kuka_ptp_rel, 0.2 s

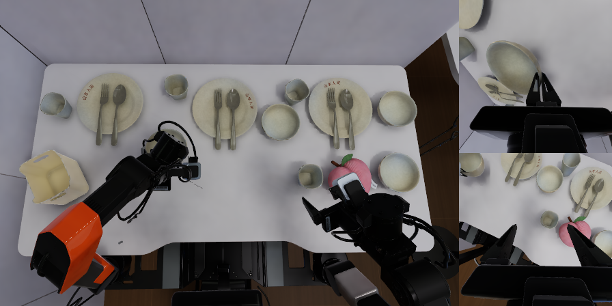R joints 20 69 -68 47 6 -3, 213 -231 211, 60 29 -74, 43 -90 -1, 93. L joints -36 108 -81 50 10 55, 291 157 65, 27 1 -96, -96 -1 -27, 6. Camera 152 -2 850, 23 -2 -97, 1 -100 2

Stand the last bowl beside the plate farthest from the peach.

R: GRIP(93.6)
L: PTP_REL {A1 4.03, A2 3.79, A3 -5.33, A4 0.82, A5 -0.99, A6 4.15}
L: GRIP(0.0)
